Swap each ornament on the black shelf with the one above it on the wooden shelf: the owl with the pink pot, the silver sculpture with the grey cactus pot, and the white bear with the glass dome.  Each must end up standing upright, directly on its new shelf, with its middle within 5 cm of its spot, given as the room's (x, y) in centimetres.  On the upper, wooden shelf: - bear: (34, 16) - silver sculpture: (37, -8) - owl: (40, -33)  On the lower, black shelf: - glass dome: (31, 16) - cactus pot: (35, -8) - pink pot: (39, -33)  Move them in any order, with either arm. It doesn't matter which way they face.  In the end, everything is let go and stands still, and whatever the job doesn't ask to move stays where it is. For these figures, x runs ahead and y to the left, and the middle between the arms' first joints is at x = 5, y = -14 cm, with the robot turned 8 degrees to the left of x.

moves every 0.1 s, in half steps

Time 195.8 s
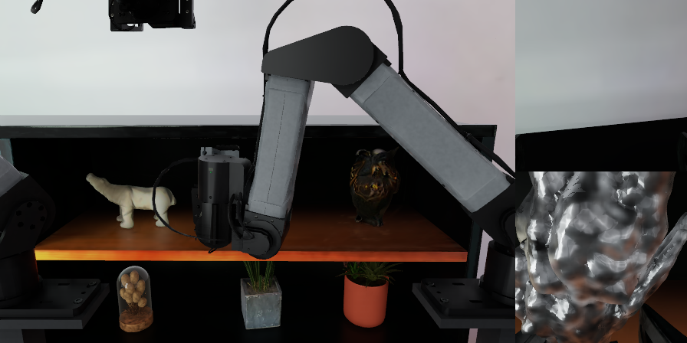C513 R486549423501499600600497499053 L458473432513522597599498487098

R530472545505508519490
R526480540506508517490
R520488531504504515490
R516492527504502515490
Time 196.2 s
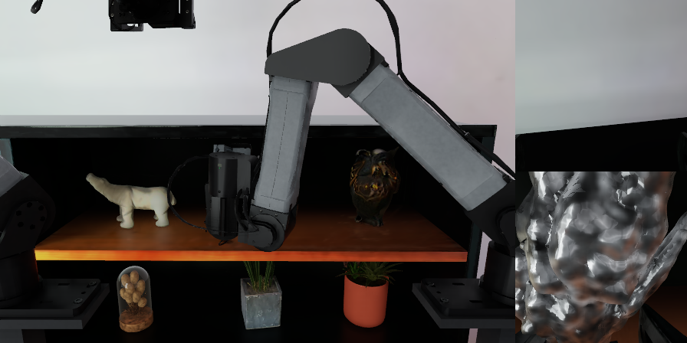C513 R492549430508499600600497492053 L458473432513522597599498487098

R513498522504500513490
R506498515504500513490
R506502513504500511490
R504506511504500511490
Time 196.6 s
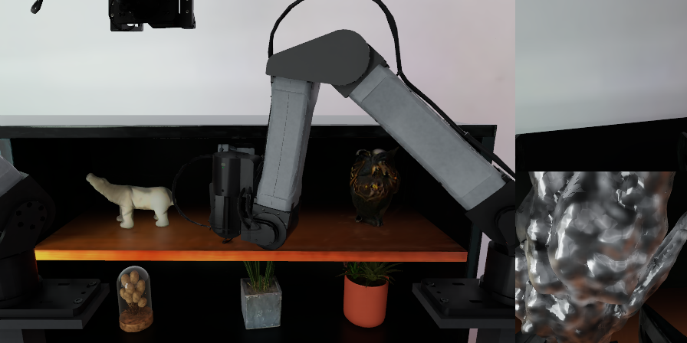C513 R494550432510499600599497490053 L458473432513522597599498487098

R504510511502500510490
R504510513503500508490
R501506510502500510490
R499510508501500504490
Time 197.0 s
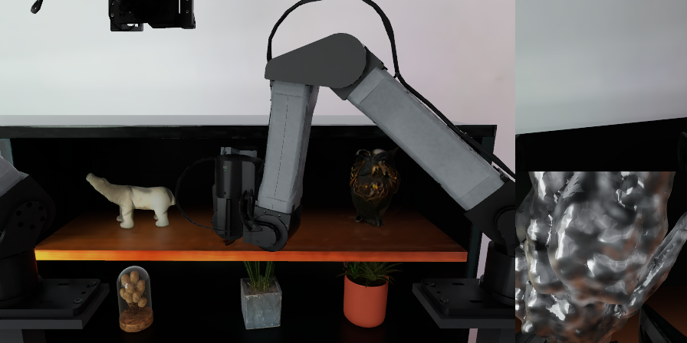C513 R496551433511500599599497489053 L458473432513522597599498487098

R499514504500500502490
R497512504
R497508504
R497506504503500507490
